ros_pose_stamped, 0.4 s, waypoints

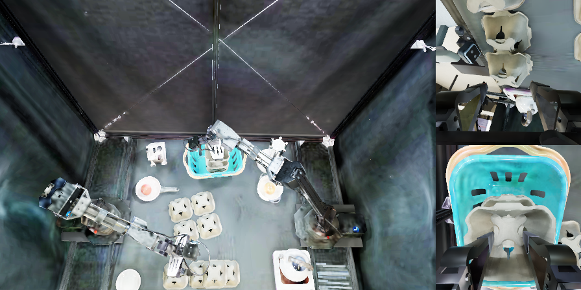R 277 -12 165, -1 -2 -100, -99 -14 1, 40. L -174 57 136, -28 -65 -70, 96 -18 -21, 60. Camera -223 -3 1254, 44 -1 -90, 2 -100 2
right_pose: {position: {x: 0.2775, y: -0.0121, z: 0.1649}, orientation: {x: 0.755, y: -0.655, z: 0.003, w: 0.008}}
right_gripper: {position: 0.0401}
left_pose: {position: {x: -0.1737, y: 0.0574, z: 0.1356}, orientation: {x: 0.685, y: 0.618, z: -0.349, w: 0.162}}
left_gripper: {position: 0.0600}

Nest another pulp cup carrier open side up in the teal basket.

right_pose: {position: {x: 0.2772, y: -0.0112, z: 0.1216}, orientation: {x: 0.757, y: -0.653, z: 0.004, w: 0.010}}
right_gripper: {position: 0.0606}
left_pose: {position: {x: -0.1822, y: 0.0366, z: 0.1351}, orientation: {x: 0.697, y: 0.664, z: -0.248, w: 0.110}}
left_gripper: {position: 0.0608}
